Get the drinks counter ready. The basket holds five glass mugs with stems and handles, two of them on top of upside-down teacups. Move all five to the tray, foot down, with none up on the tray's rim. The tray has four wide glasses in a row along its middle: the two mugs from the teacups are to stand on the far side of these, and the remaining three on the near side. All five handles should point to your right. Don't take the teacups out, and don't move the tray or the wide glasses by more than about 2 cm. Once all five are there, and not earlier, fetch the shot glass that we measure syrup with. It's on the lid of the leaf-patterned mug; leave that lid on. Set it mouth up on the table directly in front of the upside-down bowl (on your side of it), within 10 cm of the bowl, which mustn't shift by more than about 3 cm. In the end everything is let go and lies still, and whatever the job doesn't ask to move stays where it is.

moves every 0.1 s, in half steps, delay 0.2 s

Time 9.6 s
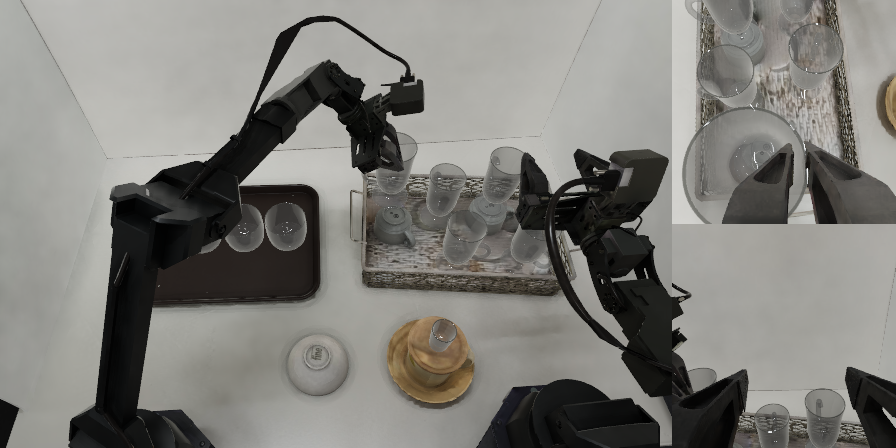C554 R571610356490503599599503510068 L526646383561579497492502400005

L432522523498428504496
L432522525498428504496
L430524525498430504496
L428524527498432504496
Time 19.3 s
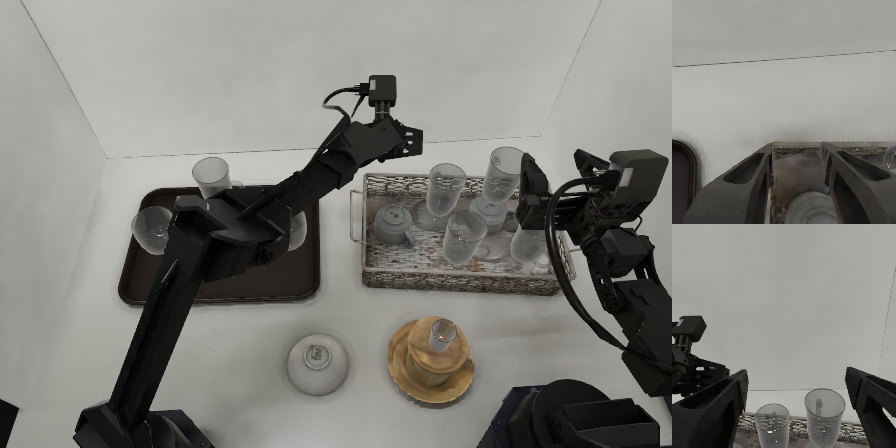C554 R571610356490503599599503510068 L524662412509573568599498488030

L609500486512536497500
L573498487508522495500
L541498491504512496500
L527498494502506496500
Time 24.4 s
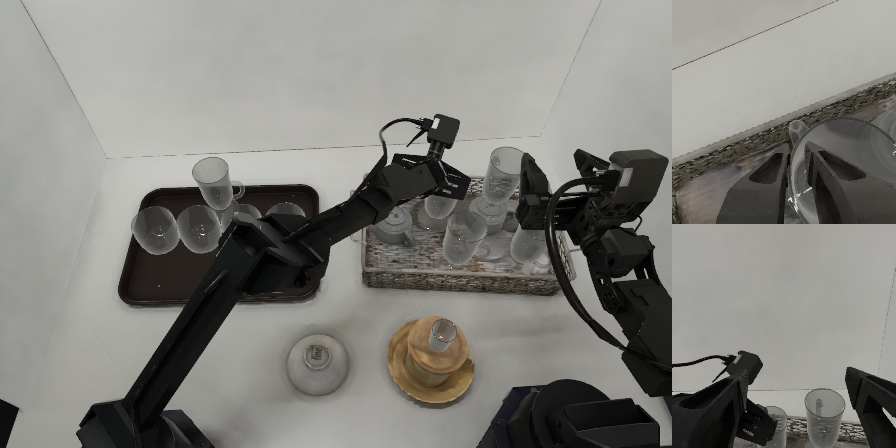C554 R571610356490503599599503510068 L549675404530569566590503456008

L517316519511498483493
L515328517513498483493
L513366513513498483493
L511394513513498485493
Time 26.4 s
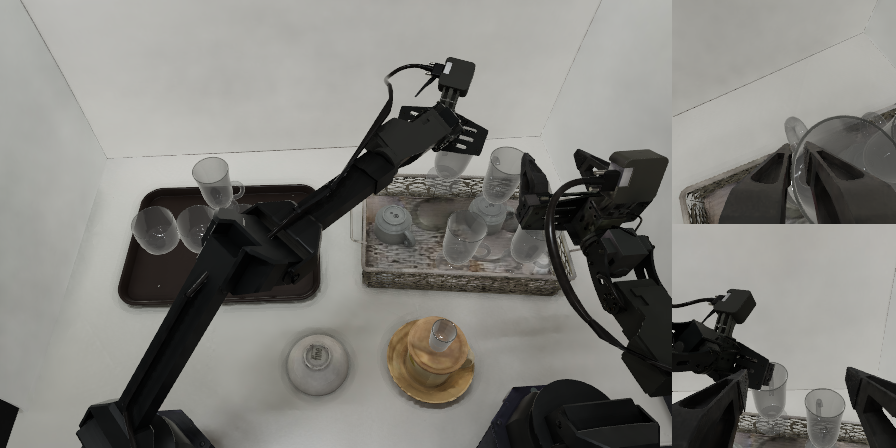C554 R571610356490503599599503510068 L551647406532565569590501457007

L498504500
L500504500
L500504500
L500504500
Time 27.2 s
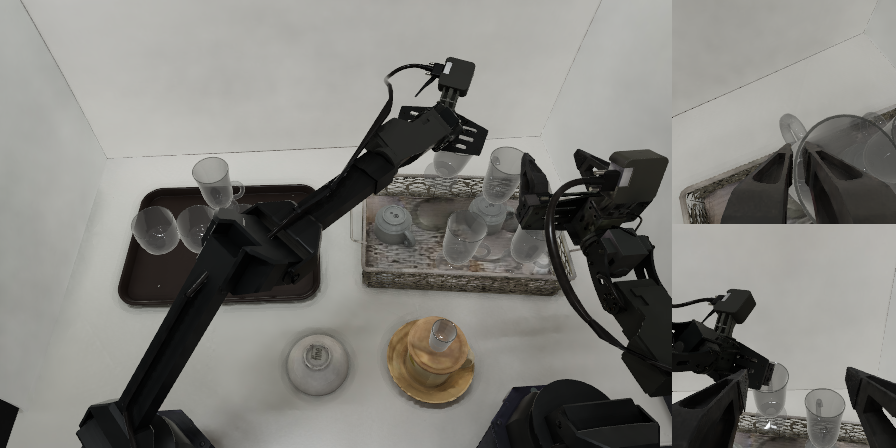C554 R571610356490503599599503510068 L550647406532565569590501457006

hold
L494504500500502500495
L490502497500504500495
L469500492498512500495
L446486492498518498495
L422482494498520496495
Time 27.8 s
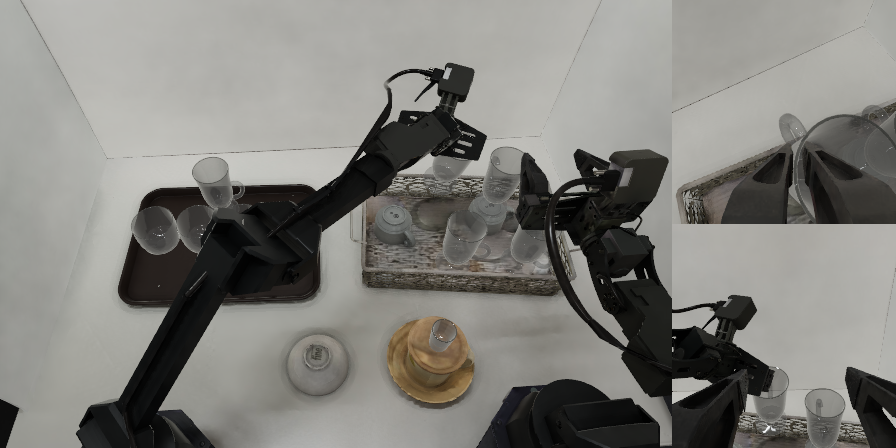C554 R571610356490503599599503510068 L550650405533566567589501455005

L408484495498522496496
L405490489496524496496
L407492485494524496496
L411494479494524494496
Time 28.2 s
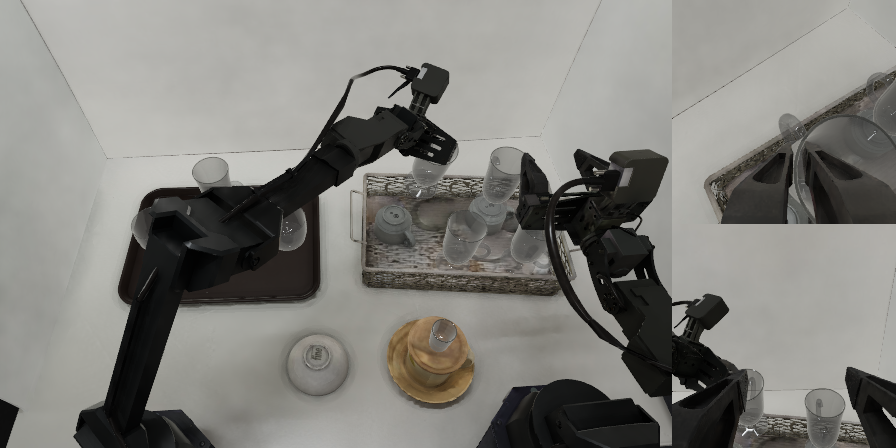C554 R571610356490503599599503510068 L539649402543567560580502441005

L413494478492524493496
L415498478490522493496
L415500478490522493496
L414500476490522493496
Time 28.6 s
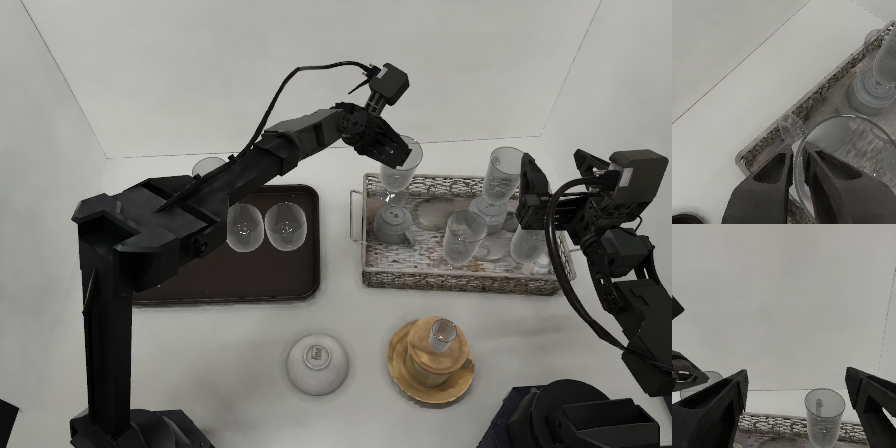C554 R571610356490503599599503510068 L524648399553568551567502426005

L416504474490524495496
L416504472488524495496
L416506472488526495496
L416506472490526495496
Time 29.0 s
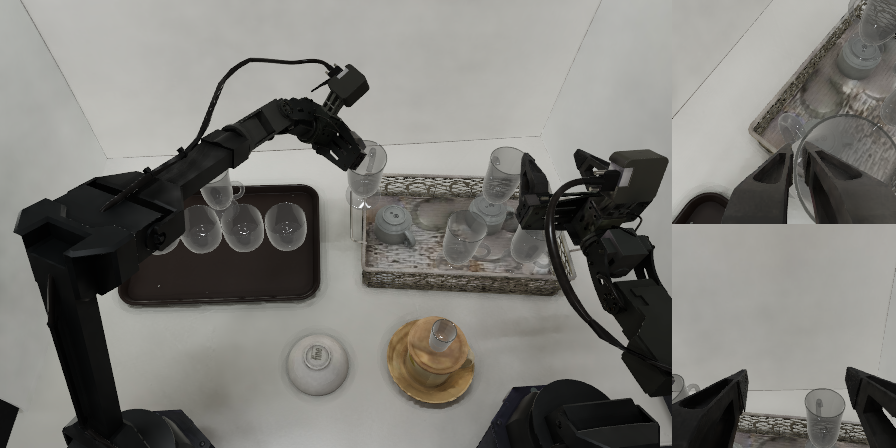C554 R571610356490503599599503510068 L509647395561569539554500416005

L416506470490526497496
L418504470490526497496
L420506466488526497496
L420508466488528497496
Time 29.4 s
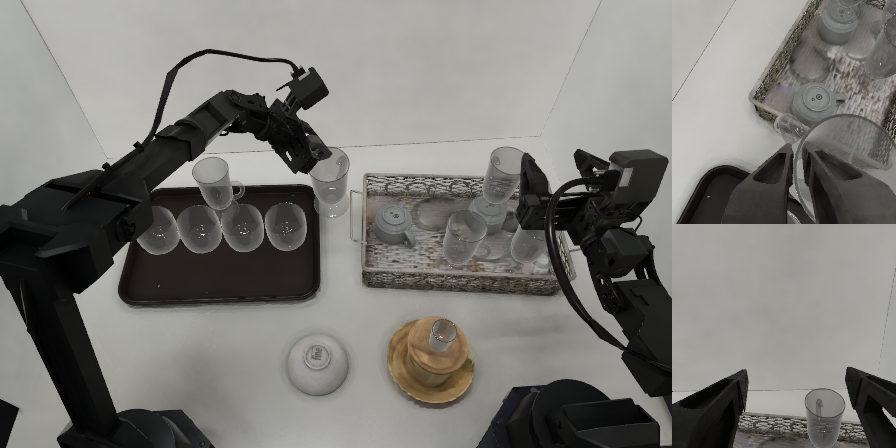C554 R571610356490503599599503510068 L494647391566570527538499408005

L420508466490528497496
L418506468490528497496
L418504470492528497496
L418504472492528497496
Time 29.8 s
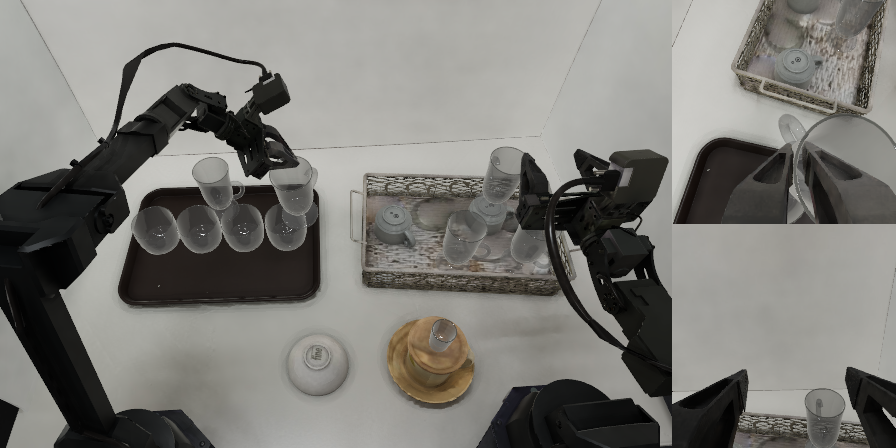C554 R571610356490503599599503510068 L480647385569572512521497402005

L420506472492528497496
L420510472490528497496
L420516470488528497496
L418520470488528497496
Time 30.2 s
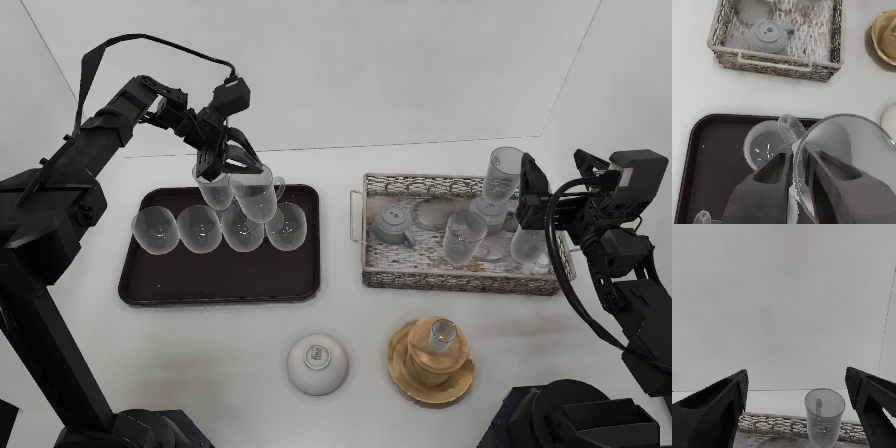C554 R571610356490503599599503510068 L465645380568573500503497400005

L418520470488530497496
L418520470488530497496
L418520468488528497496
L418518466488528497496
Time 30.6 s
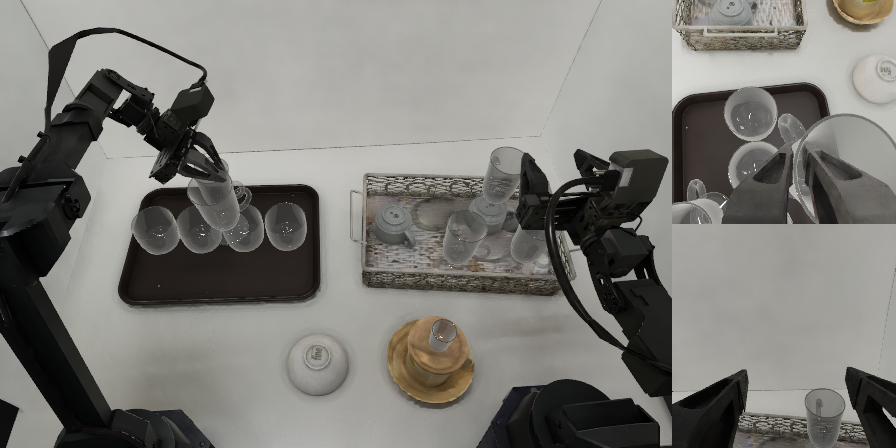C554 R571610356490503599599503510068 L450645375565575487484496401005

L416518466488528497496
L416518466488530497496
L414520466488530497496
L422518468488526497496
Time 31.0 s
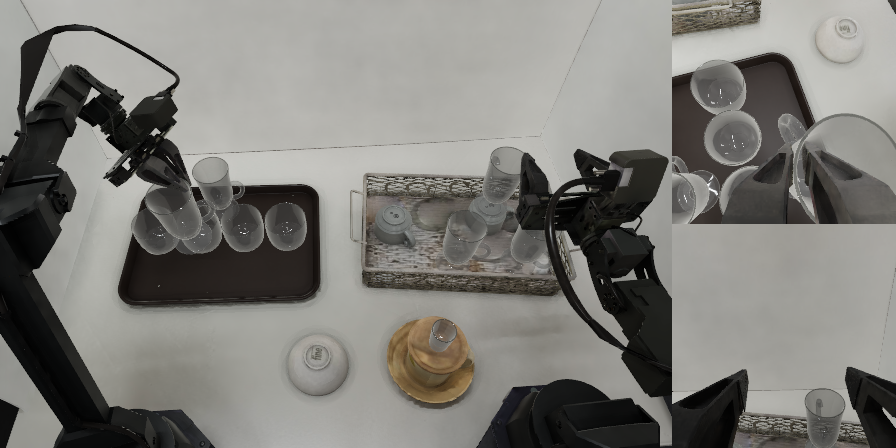C554 R571610356490503599599503510068 L435645369559576474467494406005

L432518471488522497496
L454518476488516495496
L473518484488510493496
L489518491490504493496
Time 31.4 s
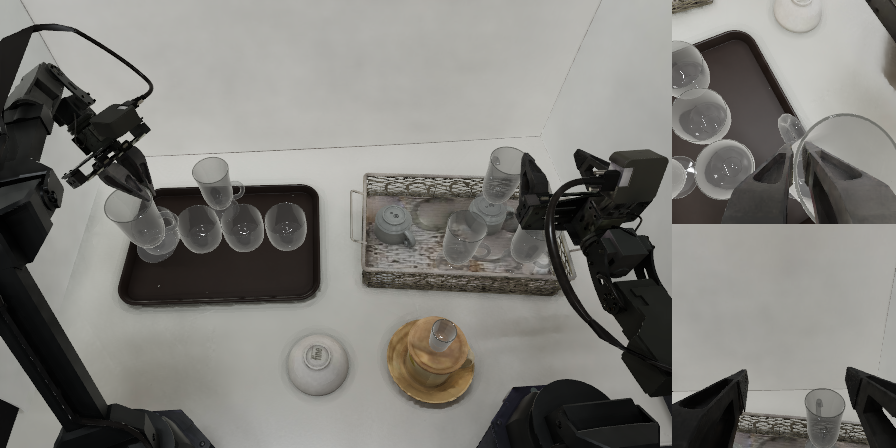C554 R571610356490503599599503510068 L422645364552578465453492412005

L496518494490502493496
L498518496490500493496
L500518496491500491496
L500518496491500491496
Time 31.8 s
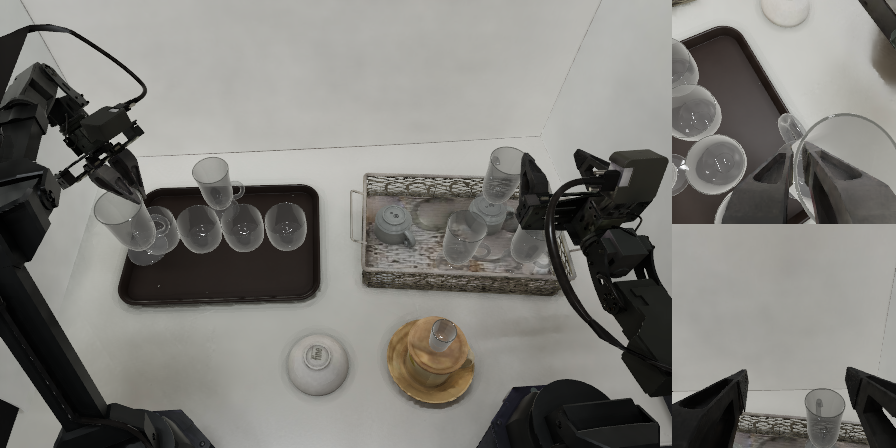C554 R571610356490503599599503510068 L420645363551578463450491414005

L500518496491500491496
L500512496492500493496
L502508498
hold
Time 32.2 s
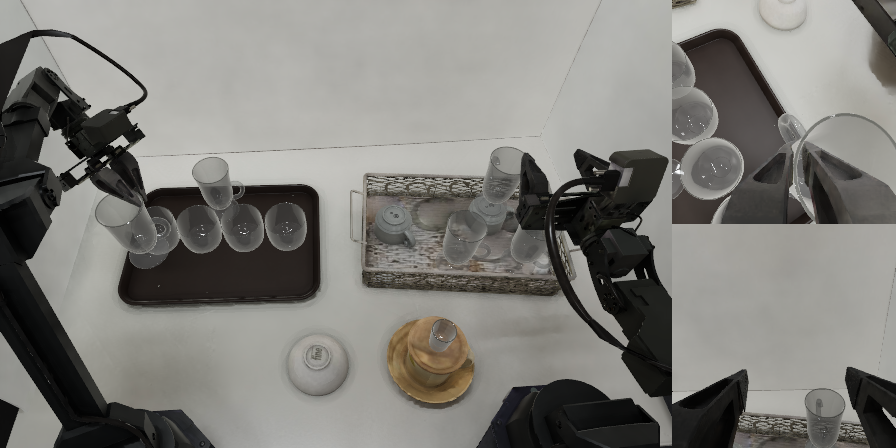C554 R571610356490503599599503510068 L420647363552576461450490414005

hold
hold
hold
hold
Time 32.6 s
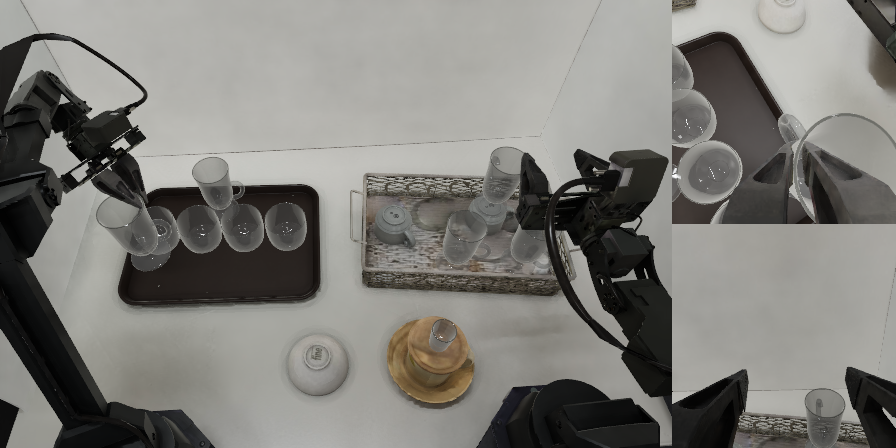C554 R571610356490503599599503510068 L420647363553574459450489414005

L498504504500502502496
L493504508500506502496
L493518508500508504496
L496528504500510504496
L502560504500508504496
L506588502500508504496
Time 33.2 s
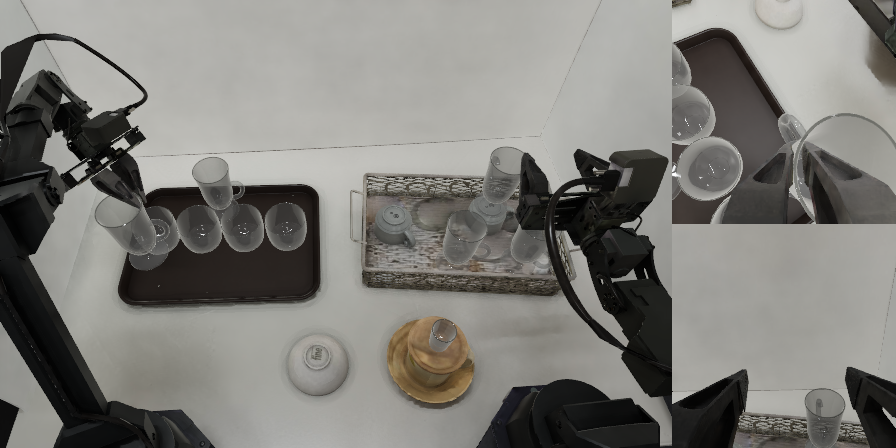C554 R571610356490503599599503510068 L418649364552575458447489416005

L510608505500506504496
L510616505
L510598503
L510576497
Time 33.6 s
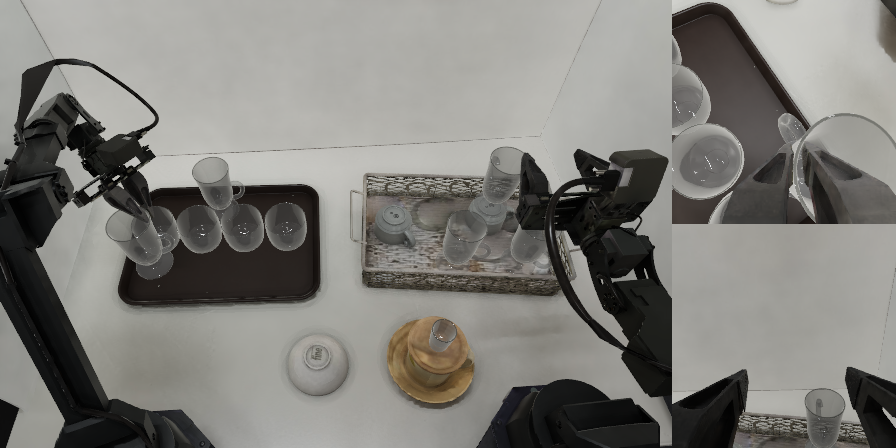C554 R571610356490503599599503510068 L418663366549576458445489417005

L508550495
L509534493
L511518493
L511512491
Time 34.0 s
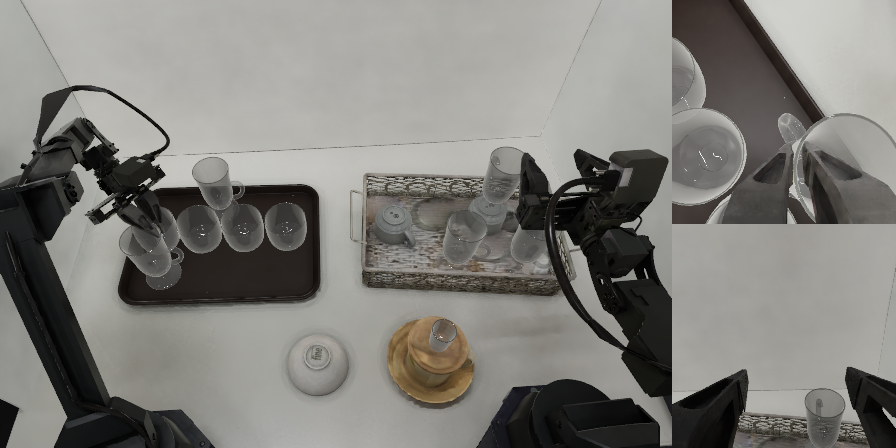C554 R571610356490503599599503510068 L417675367549577458446489417005

L511508491
L511506491
L511504493
L511504493
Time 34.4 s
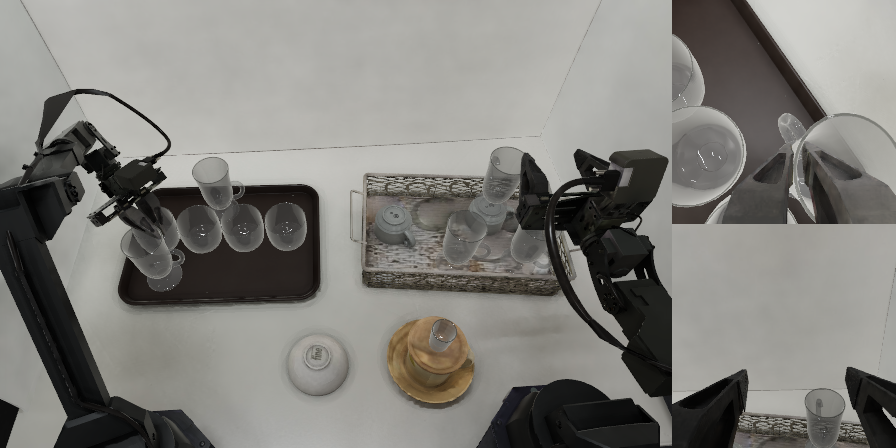C554 R571610356490503599599503510068 L418676367549577458446489417005

L506502494
L504502496
hold
hold
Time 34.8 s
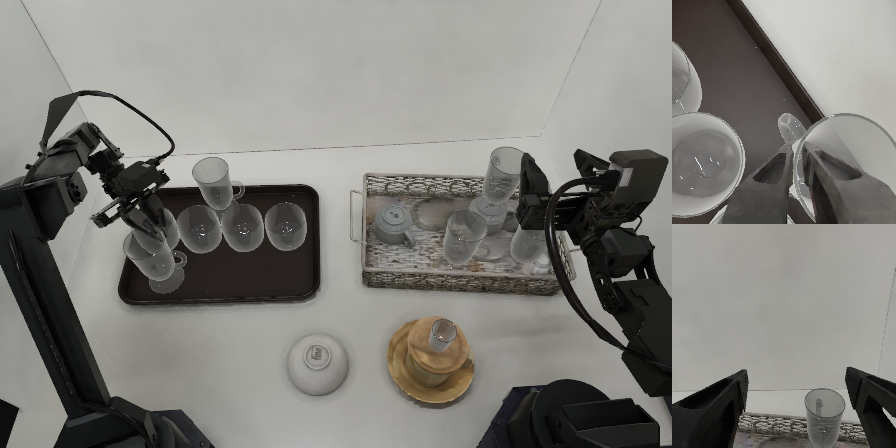C554 R571610356490503599599503510068 L419677366548576457445488418005

hold
L500500500500500500527
L500500500500500500527
L500500500500500500519
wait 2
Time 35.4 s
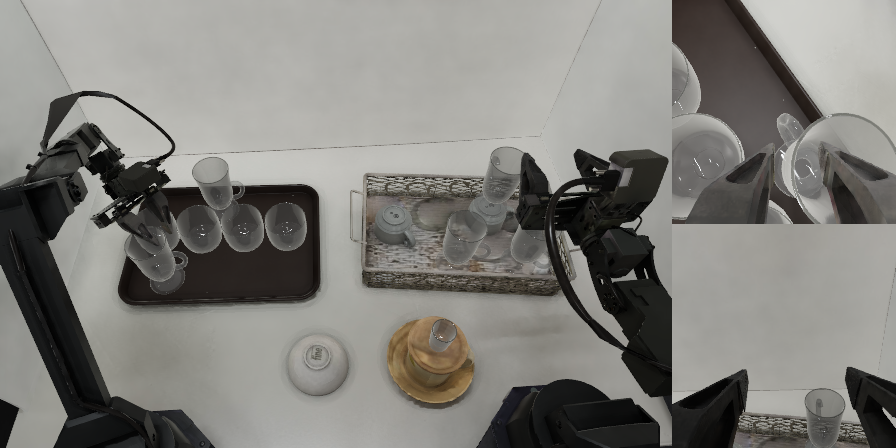C554 R571610356490503599599503510068 L419677366548576457445488418029

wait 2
R500500500500500500493 L500486500
R500502502498500500493 L500474500
R503512514486502499488 L500450500
R504520528472502498492 L500432504
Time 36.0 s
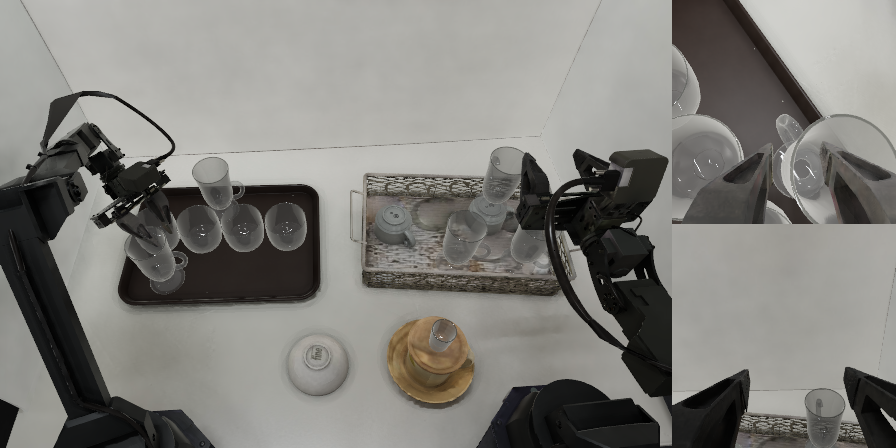C554 R571610356490503599599503510063 L419677366548576456444488418030

R509534545452504494488 L496426504506492506500
R516544555436506491492 L492432503505486512500
R520550554429504487488 L485446491506466527500
R521550548427500483492 L480458478505450536500
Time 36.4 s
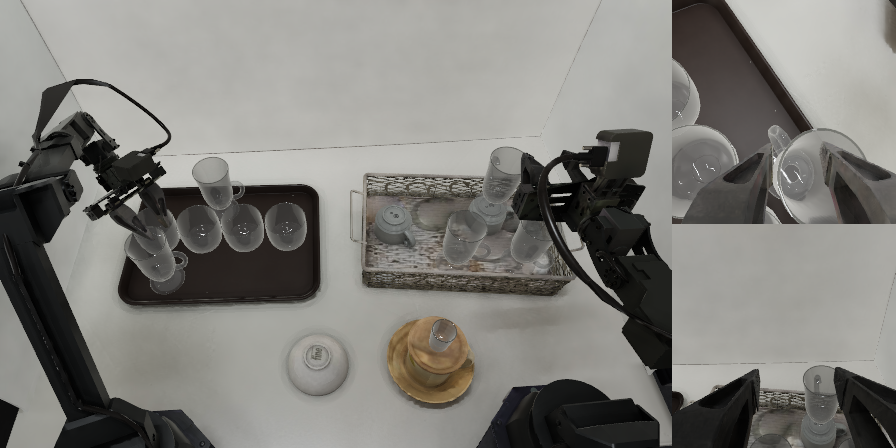C554 R572616361491524597600503508049 L419668365548576456446485417030

R515542537431490481488 L470464470507436545500
R510536531433482479492 L464466465507426545500
R502526526439470481500 L460466465511422543500
R496518526443462484500 L463468463511422541500
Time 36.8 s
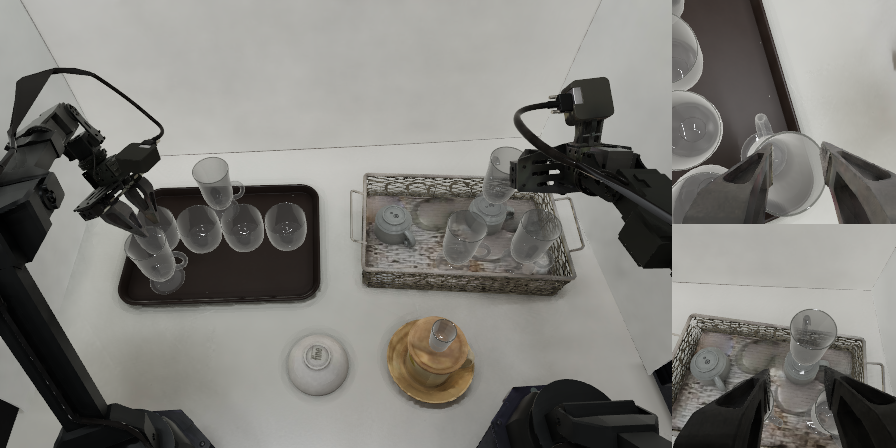C554 R574626369494565576599494512034 L418662361542586470479477405030

R490508525449452488500 L463470463513420537500
R484504523454444493500 L465470463516420533500
R480498527462436499500 L463470463518418529500
R480492529467432506500 L463472463520418528500
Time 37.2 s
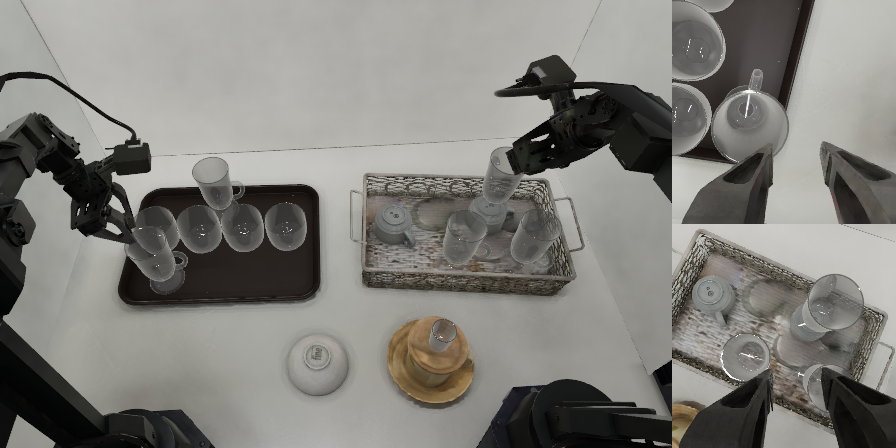C554 R573631373487589544591493541032 L413656354529595492531482407030

R482488533477428510500 L463474463522418524500
R481484535483428515500 L463474463525420520500
R485482541492426521500 L463474463529420516500
R489484543498428524500 L463474463531420514500
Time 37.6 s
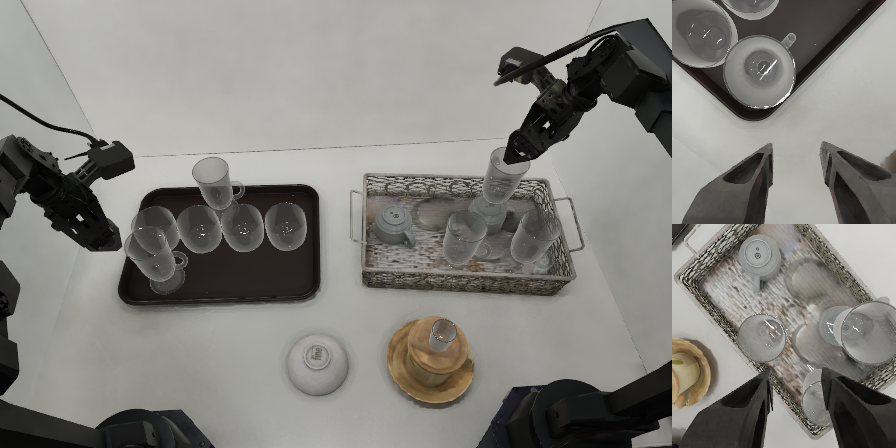C554 R570633378471594515564507577032 L409651347513598513575499434030

R497488546504432526500 L463474463533422510500
R500488548508436529500 L462474465535424509500
R508494551510442529500 L460474465538424505500
R514498551514448527500 L462474465542426503500
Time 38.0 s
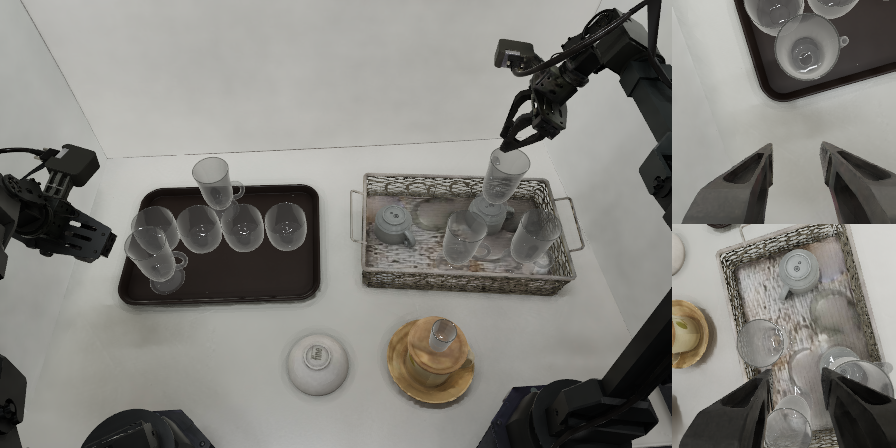C554 R569634387455589495522516596032 L404646340494594533597513478030

R524508554514458523500 L463474463544430499500
R530514556514466521500 L462474465546432499500
R534520553513480515500 L462478467544440497500
R534520549513488509500 L466480471540450497500
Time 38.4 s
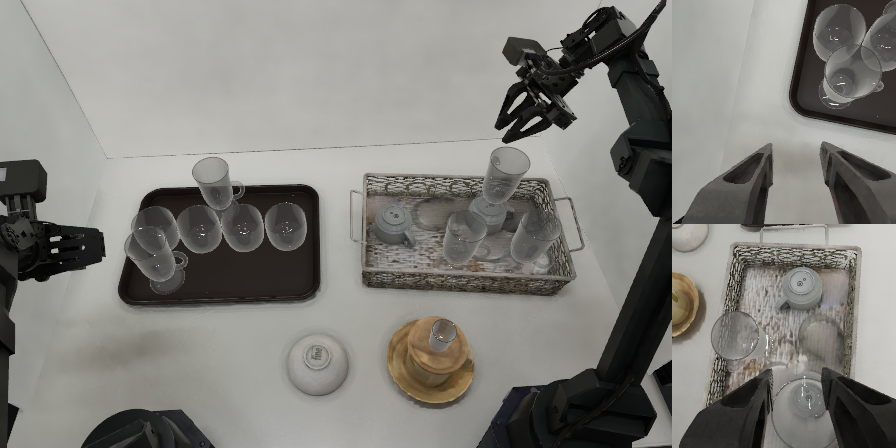C554 R573640397445582484490512599032 L400641334476584549595512527030

R524504534512494505500 L471490480526466498500
R512492521508498503500 L479496488516478499500
R503476508508498503500 L484502497506490500500
R500470502506498502500 L486504501
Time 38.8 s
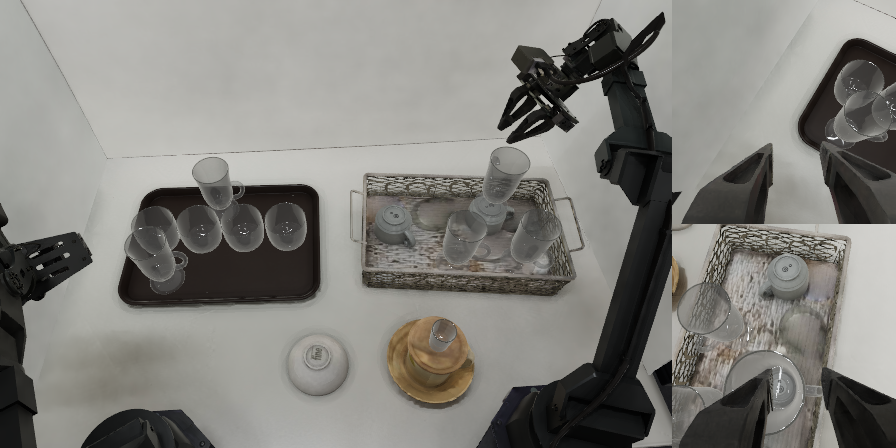C554 R578648404442579483483508598032 L397637329463572559584500554030

R498468498506498502500 L488506501
R500468498506500500500 L488506501
R498468498506500500500 L488504503
R500468498506500500500 L490506501
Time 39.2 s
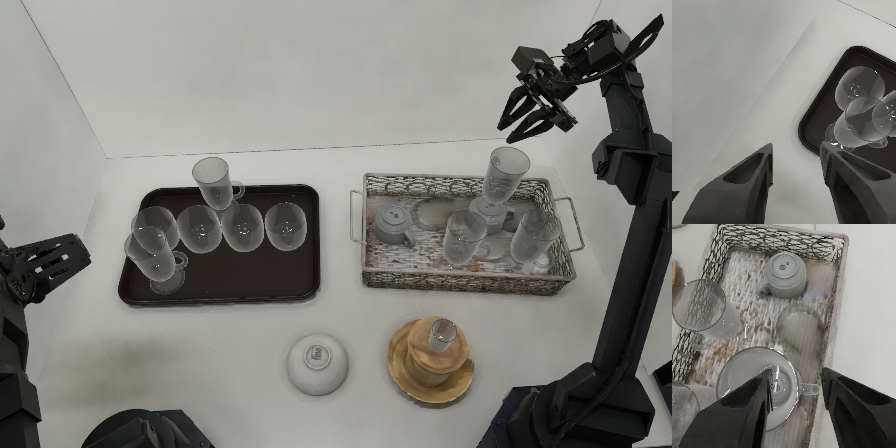C554 R578648405441579483482508598032 L396636328461571559583499555030

R500470498506500500500 L494502502
R500474498 L496500502
R500480498
R500490500
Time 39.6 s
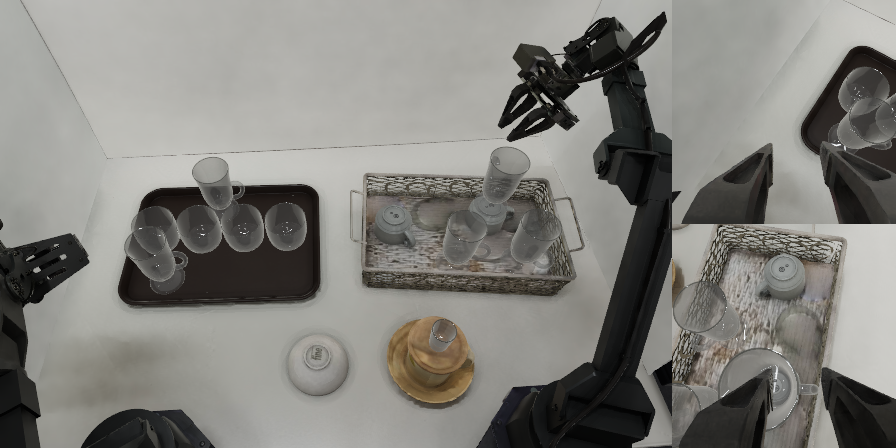C554 R578646405441579484482506598032 L395637328461571558583499556030

hold
hold
hold
hold
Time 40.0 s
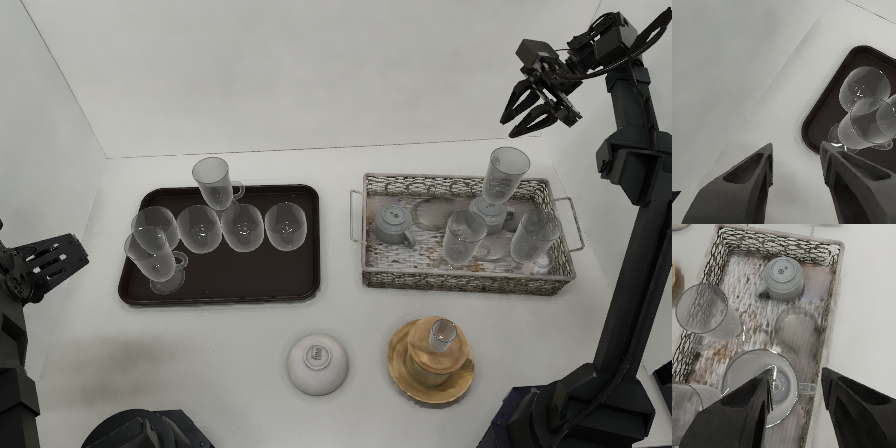C554 R578645405441579485482505598032 L395637328461571558583499556030

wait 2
R498520500
R498542498
R498568496
R498584496
R498578496
R500570496
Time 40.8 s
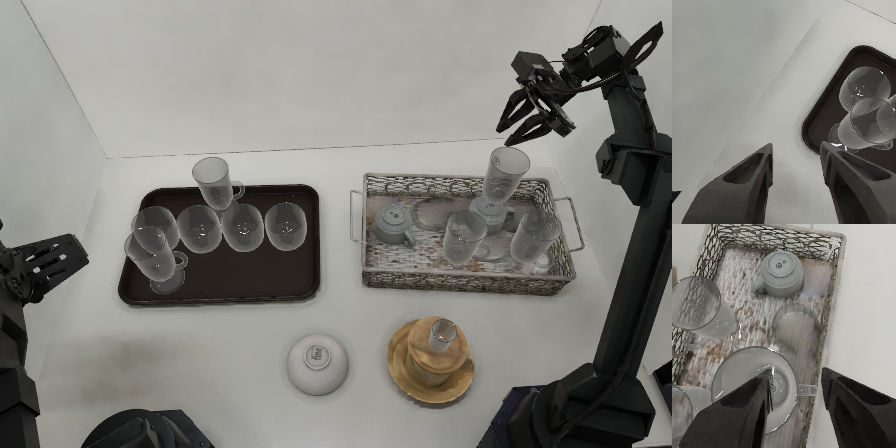C554 R578652405441579486482504598032 L395637328461571558583499556030

R500548496
R498536494
R499528492
R500526494
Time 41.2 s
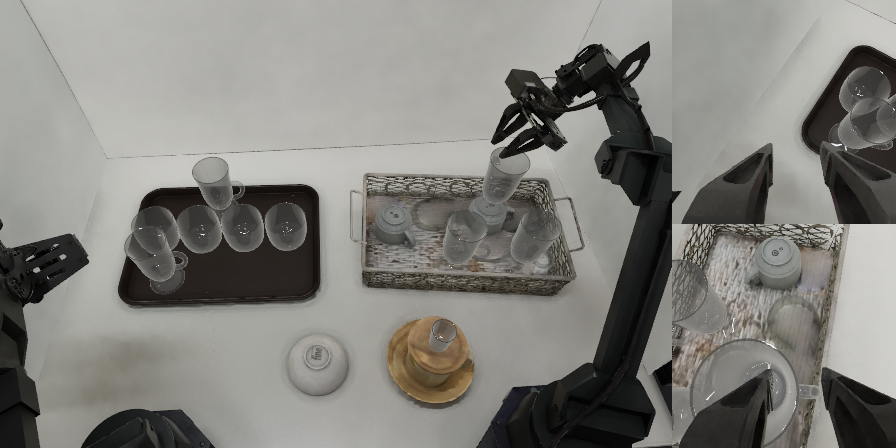C554 R578658405441580488483502598032 L395637328461571558583499556030

R500524494
R500524494
R500518494
R500510498
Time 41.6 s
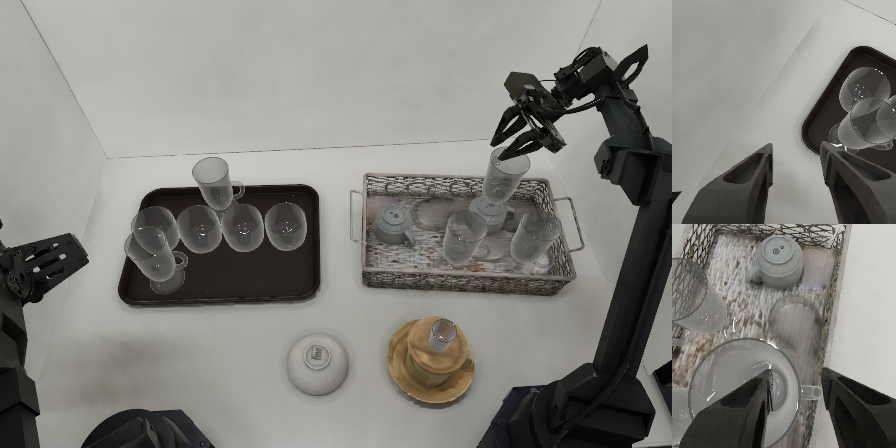C554 R578660405441580487482503598032 L395637328461571558583499556030

R500506500
R502504500
hold
hold
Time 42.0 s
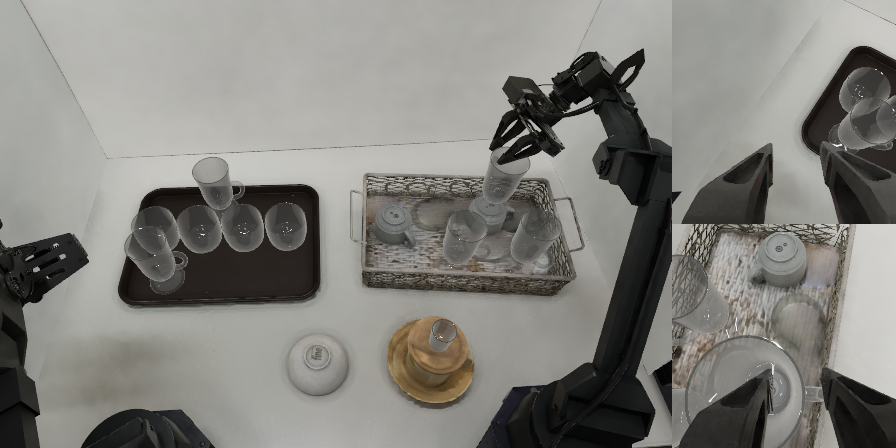C554 R578662405441579486482505598032 L395637328461571558583499556030

hold
R500500500500500500468
R500500500500500500468
R500498500502500500483
hold
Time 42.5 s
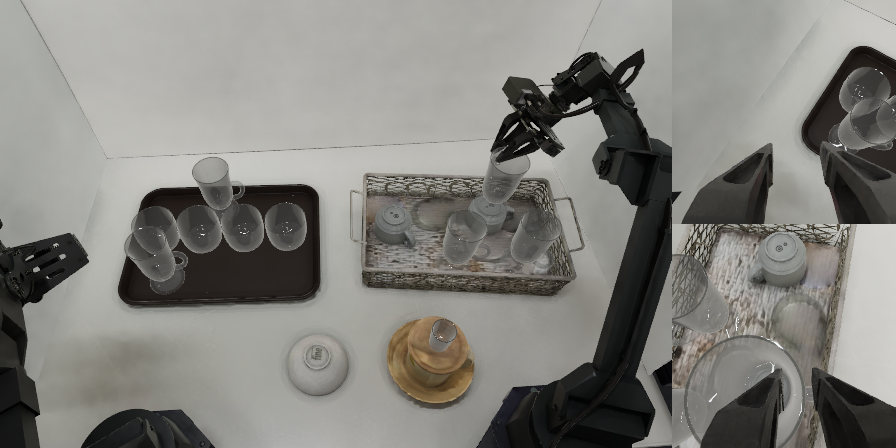C554 R578662404441579485482505598012 L395637328461571558583499556030

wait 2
R498484500
R500470500
R498444500
R500420504
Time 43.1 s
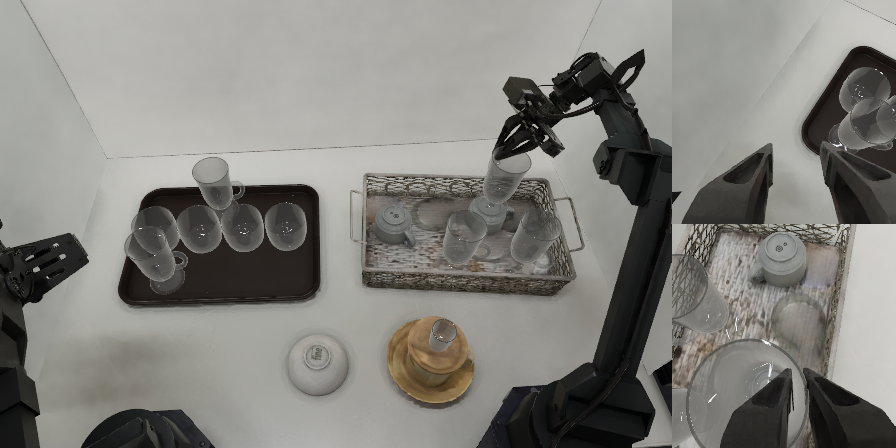C554 R578662404441579485482505598006 L395637328461571558583499556030

R500414506
R500416506
R498436506
R496452504
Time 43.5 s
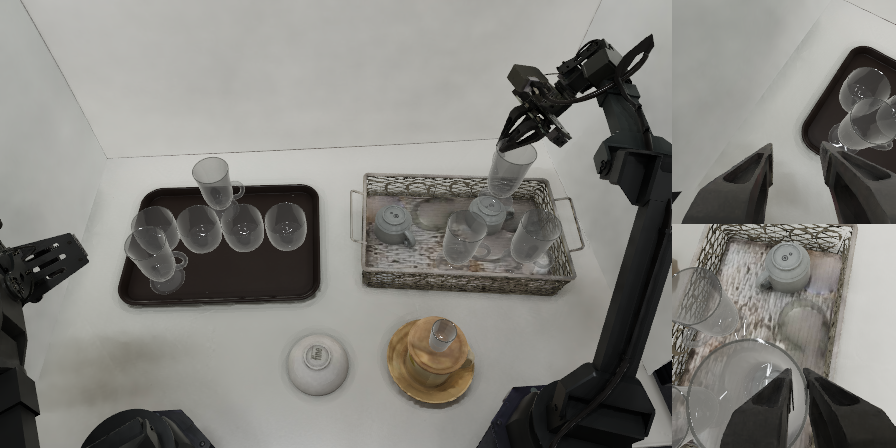C554 R579655404441579483482507598006 L395637328461571558583499556030

R498462506
R498466506
R498466504
R498468504
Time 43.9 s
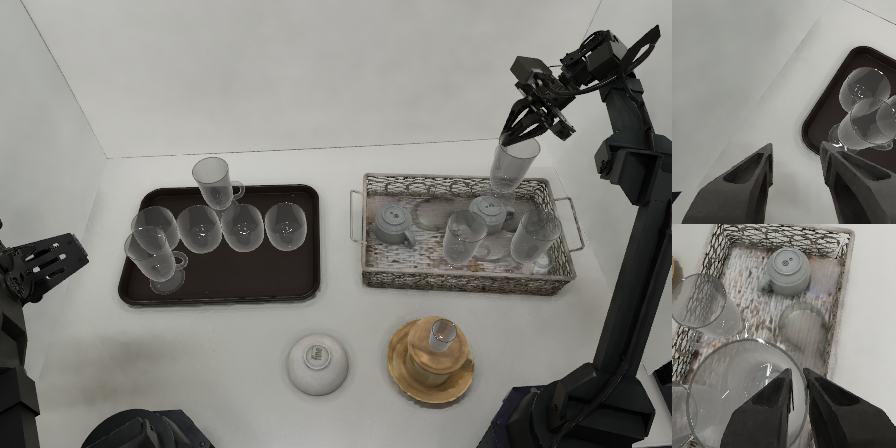C554 R579652404441579483482507598006 L395637328461571558583499556030

R498474504
R498484502
R498492500
R500496500
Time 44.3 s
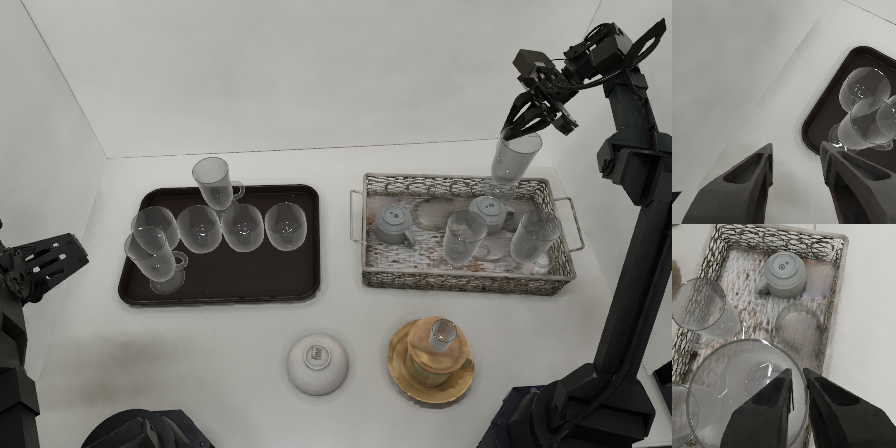C554 R578649405441579485482505598006 L395637328461571558583499556030

hold
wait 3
R494500502500502500496
R490500503500504500496
R464502505500514500496
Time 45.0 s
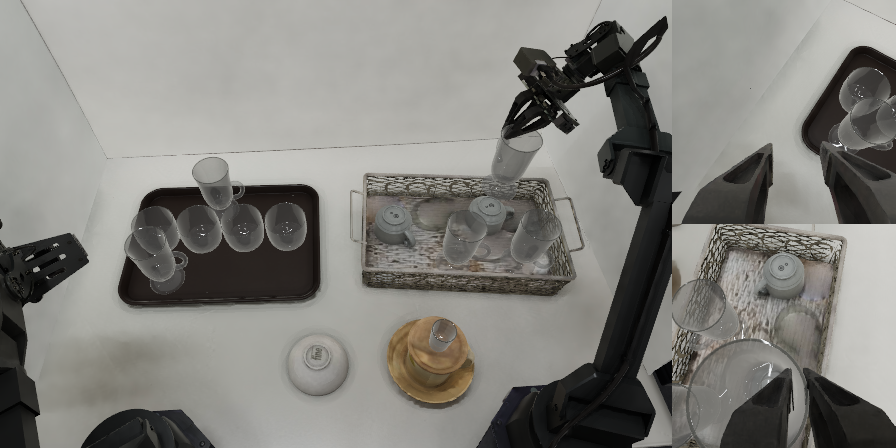C554 R578648405441579486483505598006 L395637328461571558583499556030

R439506506498524500496
R411506509498532500496
R395508508498536502496
R389510508500538502496
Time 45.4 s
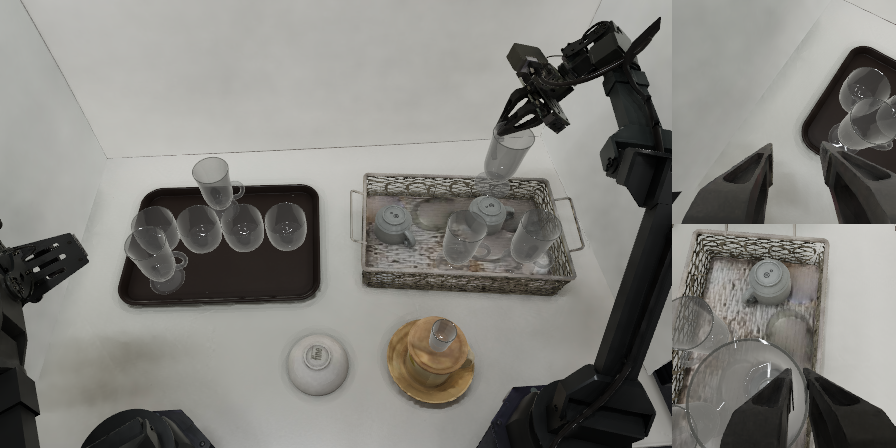C554 R574647406440580494495504600006 L395637328461571558583499556030

R393510510500540500496
R397512508500540500496
R397512508500540500496
R397514506500540500496
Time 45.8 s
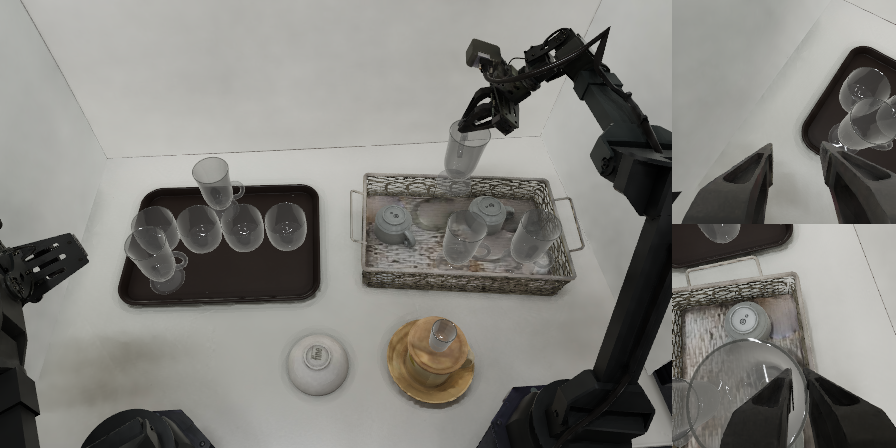C554 R556647409441581509520504598006 L395637328461571558583499556030

R397512504500540498496
R400516503500540498496
R399514505500540498496
R399514505500540498496
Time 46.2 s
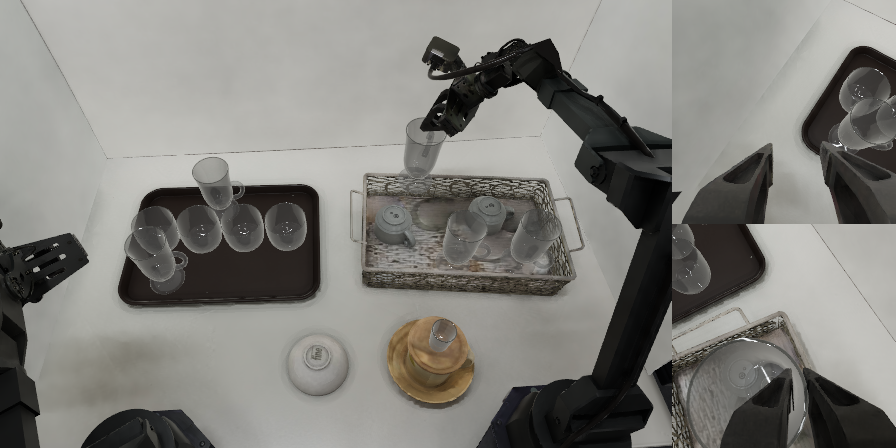C554 R539647410446581524546505589006 L395637328461571558583499556030

R400514503502540496496
R402514501502538494497
R402512503504538494497
R400512503504536494497
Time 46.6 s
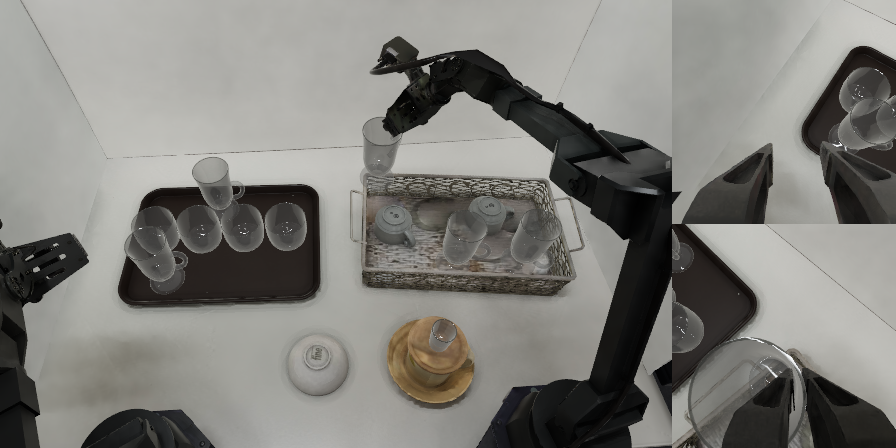C554 R522648411455582536569506572005 L395637328461571558583499556030

R397514508504536494497
R397520510505536492497
R395522508503536492497
R393520506503536492497
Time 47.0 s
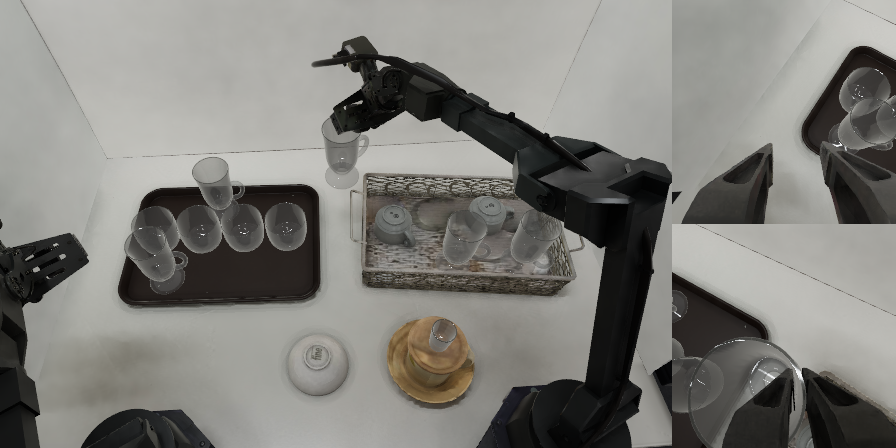C554 R505648411468582547587505550004 L395637328461571558583499556030

R393520504505536492497
R401520505505532492497
R412522503505528490497
R441536506505518492497
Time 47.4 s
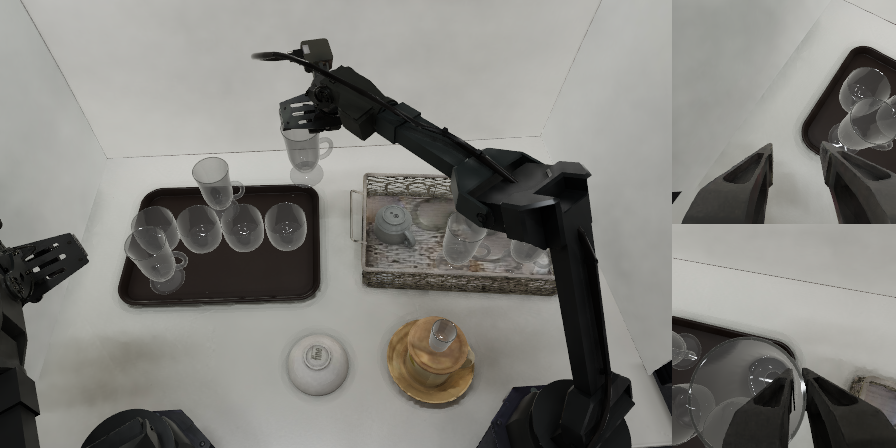C554 R487649412483583553597504525004 L395637328461571558583499556030

R464552505505510492497
R485568507504502494497
R495580508504500494497
R498592502504498494497
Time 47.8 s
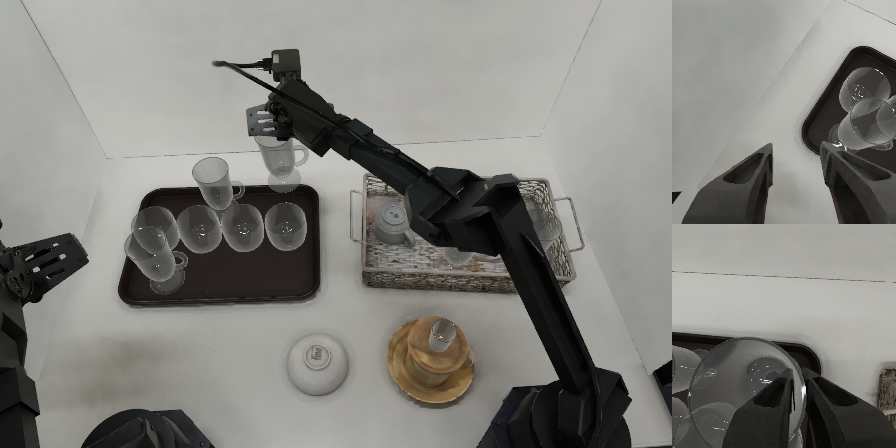C554 R477653411491583555599502513004 L395637328461571558583499556030

R500604496502496494497
R499600492503494492497
R498594494503494492497
R496576496502494494497
